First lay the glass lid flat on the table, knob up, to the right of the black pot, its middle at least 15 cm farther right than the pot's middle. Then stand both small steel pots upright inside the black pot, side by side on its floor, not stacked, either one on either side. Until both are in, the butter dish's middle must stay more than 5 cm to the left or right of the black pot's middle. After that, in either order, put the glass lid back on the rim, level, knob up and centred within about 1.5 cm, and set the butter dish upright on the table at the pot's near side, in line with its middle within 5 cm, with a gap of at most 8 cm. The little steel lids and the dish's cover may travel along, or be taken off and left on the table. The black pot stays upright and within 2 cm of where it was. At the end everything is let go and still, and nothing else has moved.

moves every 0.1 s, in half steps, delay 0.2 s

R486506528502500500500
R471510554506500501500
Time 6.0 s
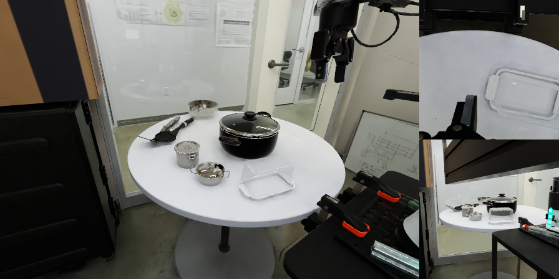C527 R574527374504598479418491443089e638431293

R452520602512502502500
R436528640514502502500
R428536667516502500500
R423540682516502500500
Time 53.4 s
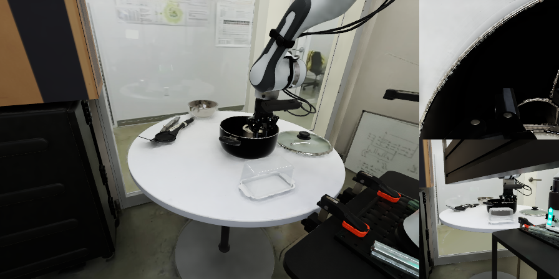C527 R554595440499600500405499470035e590449363

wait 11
R503500496500500500514
R503500496500500500512
R502498498500500500512
R500498500500500500506
R499496504
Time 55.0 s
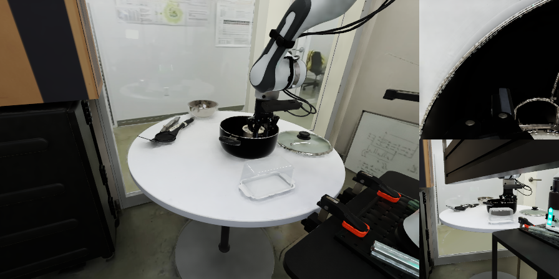C527 R554595439499600499405499470044e590449363

R497494504
R497496504
R497496504
R497496504
R497496504
R499496504
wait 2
R503472496
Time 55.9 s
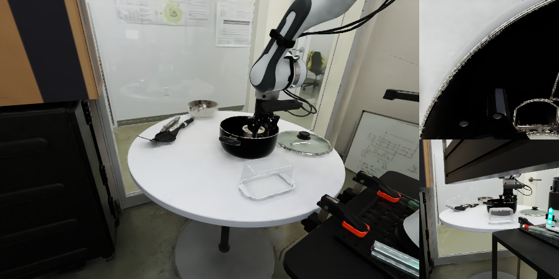C527 R554595439499600499405499470048e590449363

R505444493
R511390494
R517346493
R572356507499492496500
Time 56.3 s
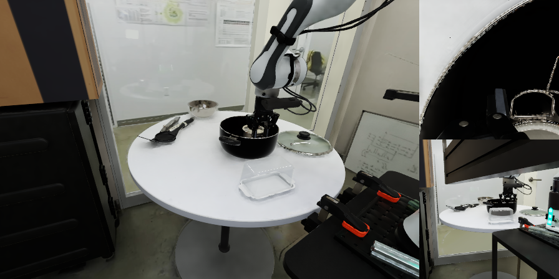C527 R553591440498600500405499470048e591447362

R621382519501484496500
R666440540499476496500
R690486555499472494500
R698514557499470494500
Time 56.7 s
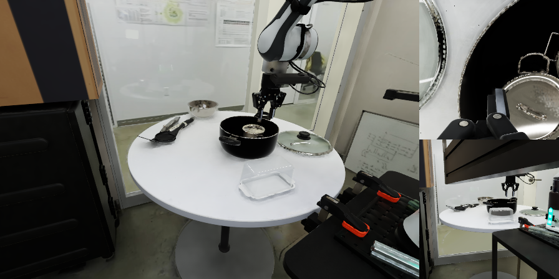C527 R560571444497600501406497466048e599439354

R692526552497470493500
R672528541497472495500
R651528531496474497500
R594522521498482498500
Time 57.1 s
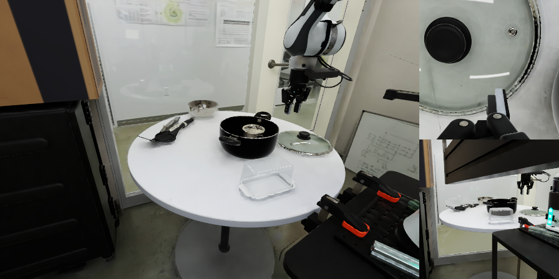C527 R590569453499600501412499453048e608437355

R546518515498488498500
R508514511498494498500
R493512509
R493512509
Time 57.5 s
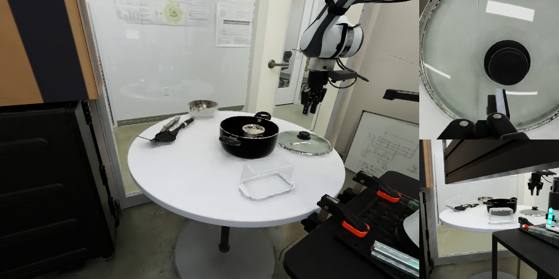C527 R606571455499600500416499445048e612438358

R495514509
R497512508
R501510506
R503504505
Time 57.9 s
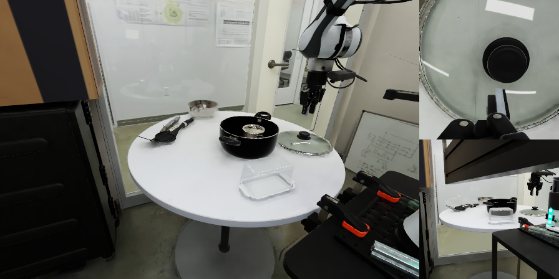C527 R605572455499600500417499444048e612439358

R504500501
R504496499
R503496496
R501496496
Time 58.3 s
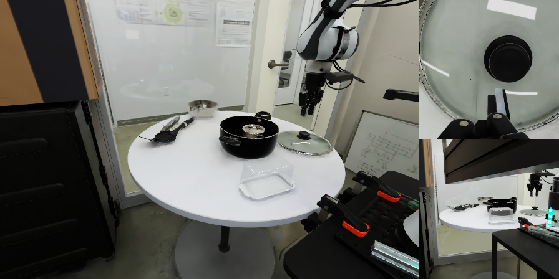C527 R605573456500600499417500444048e611440360

R499496496
R499496496
R499496496
R501496496
R500496498
R500496498
R498496498
R498496498
R499498496
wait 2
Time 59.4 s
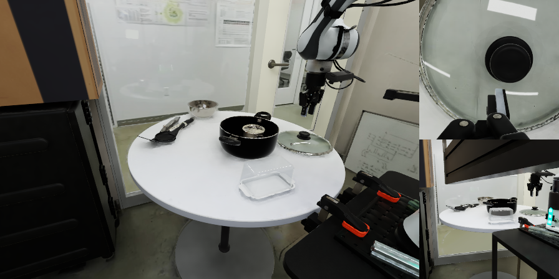C527 R606573456500600499417500444048e611439360

hold
hold
R503522505500500500528
R504544511500500500528
R508578515502500500526
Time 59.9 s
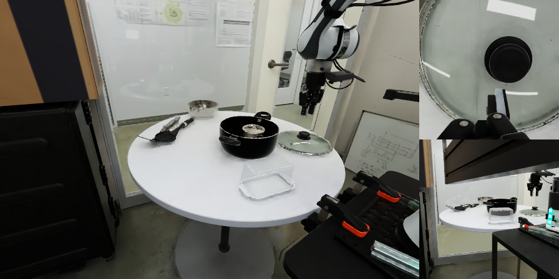C527 R606573456500600499417499445049e611440360

R513608520502500500517
R513624522504498501508
R513628522
R509610520504494501500
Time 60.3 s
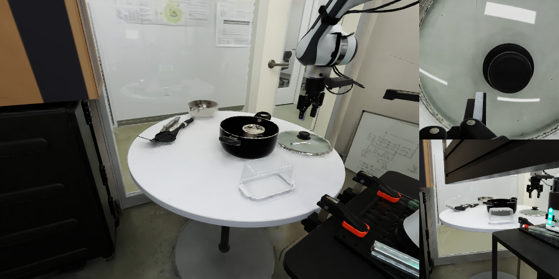C527 R606580455500600498416499446076e610442363

R505590519504494501500
R503558523504494501500
R500536526504496503500
R500520528506496503500
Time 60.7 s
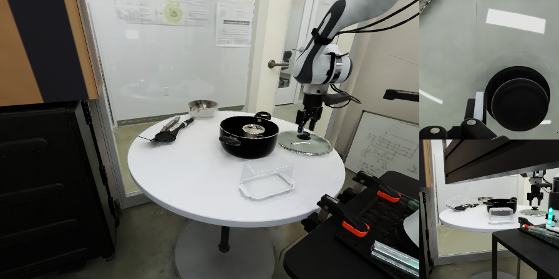C527 R607594454501600497416499446076e608448370

R502516529506496503500
R502516525506494503500
R503516523504494503500
R503516519
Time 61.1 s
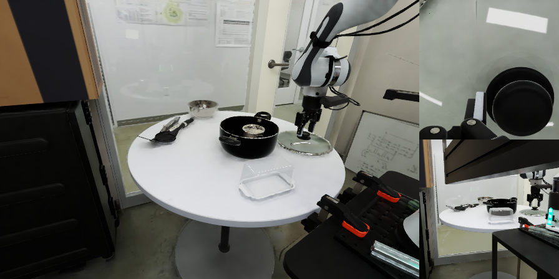C527 R607595455500600498416499446076e608450372

R502514514
R498510510
R497504504
hold
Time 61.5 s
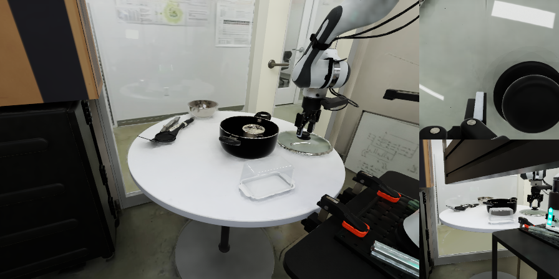C527 R608597457499600499417499445076e609451374

R498496498
R500494498
R501496496
R501496496
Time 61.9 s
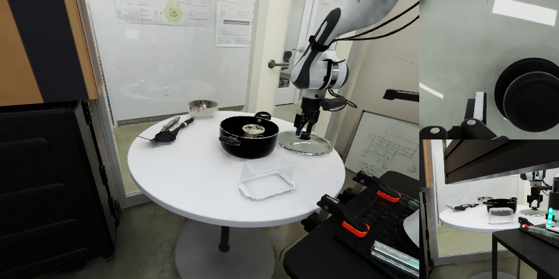C527 R607598458499600499417499444076e609452374

R501496496
R501496496
R501496496
R501496496
R501496496
R501496496
R501496496
R501496496
R501496496
R501498496
R501498494
R501500494
R501500496
hold
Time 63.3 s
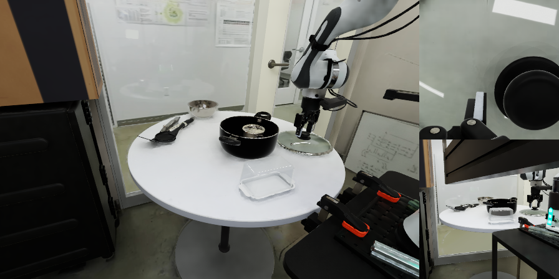C527 R607597458499600500417499444076e609452374

hold
hold
R500500500500500498460
R500500500500500500460
R500500500500500500460
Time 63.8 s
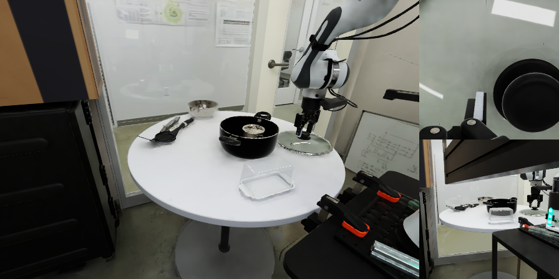C527 R607597457499600499417499444074e609451374

R500500500500500500460
R500500500500500500460
R500500500500500500460
R500500500500500500460
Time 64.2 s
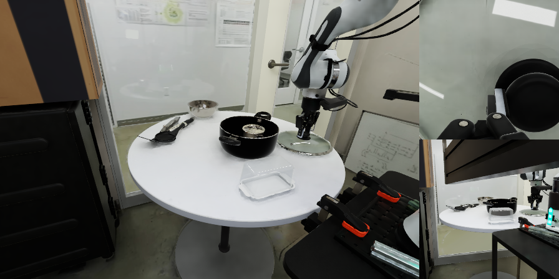C527 R608597457499600499417499444048e609451374

R500500500500500500460
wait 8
R501476496
R502450490
R501402492
R501354496
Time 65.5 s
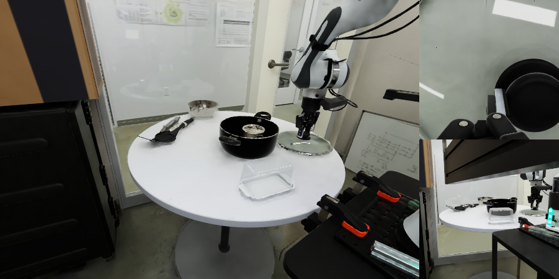C527 R608597457499600499417499444048e609451373

R498318502
R498302500
R467320491
R438346482
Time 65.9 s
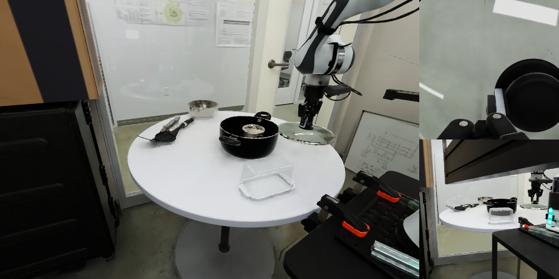C527 R607582457499600499417498444048e610444365

R392404477
R362450475
R344484474
R340500475
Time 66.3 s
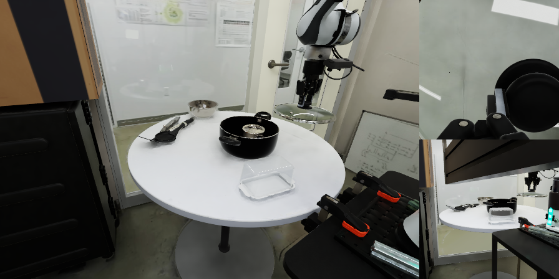C527 R597561455498600499417497444048e611436353

R343502480
R346502488
R347502497505502497490
R342502504505502497490
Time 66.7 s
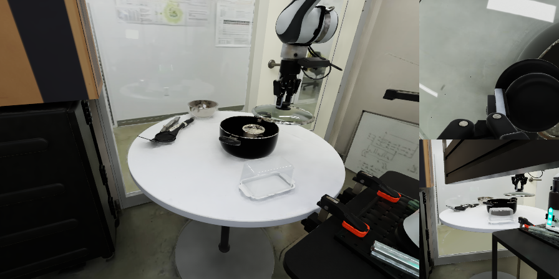C527 R572561447498600498417497444048e606436351

R356512516505502497490
R368522526505502497490
R415534527
R454544525
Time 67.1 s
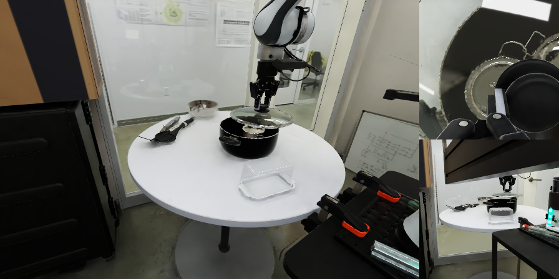C527 R550562442498600498417497444048e599438352

R482534528
R491518533504502499490
R491502535506502499490
R491492535506502499490
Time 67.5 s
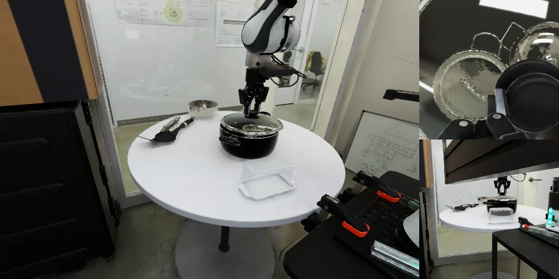C527 R543569441499600497417498444048e595441355

R491490535508502499490
R491492533506502499490
R491496529
R495500521
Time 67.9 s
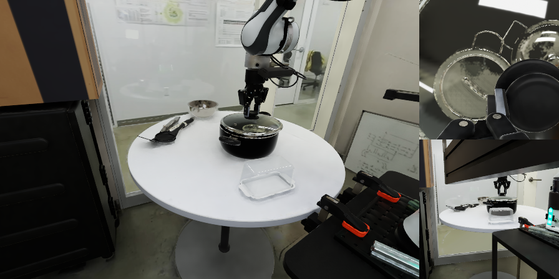C527 R542568442500600498417499444048e594442356

R496504512
R497504504
R498502498
R499500496
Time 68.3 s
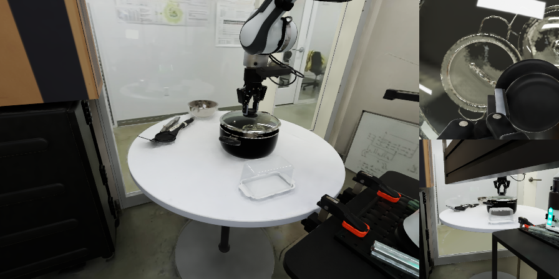C527 R542568446500600500417500445048e594443357

R499498496
R501496496
R501496496
R503496496
